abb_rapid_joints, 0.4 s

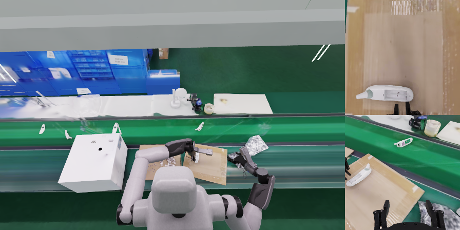R joints -23 25 49 -111 1 34 68, 365 -433 173, 77 29 -57, 38 -93 3, 70. L joints -76 -6 105 -63 -37 46 -39, 415 -168 49, 7 -25 -97, -97 19 -12, 14. Camera -108 16 1240, 64 -2 -77, -5 -100 -2
T_ROB_R: MoveAbsJ [-23.1,25.1,49.1,-110.7,1.2,34.1,68.2], vmax, fine, tool0;
T_ROB_R: g_MoveTo 70.4;
T_ROB_L: MoveAbsJ [-76.3,-6.0,104.8,-62.8,-36.7,45.6,-39.1], vmax, fine, tool0;
T_ROB_L: g_MoveTo 13.5;

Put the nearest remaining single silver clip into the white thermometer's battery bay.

T_ROB_L: MoveAbsJ [-68.7,6.6,92.0,-80.1,-42.7,66.7,-23.7], vmax, fine, tool0;
T_ROB_L: g_MoveTo 12.8;
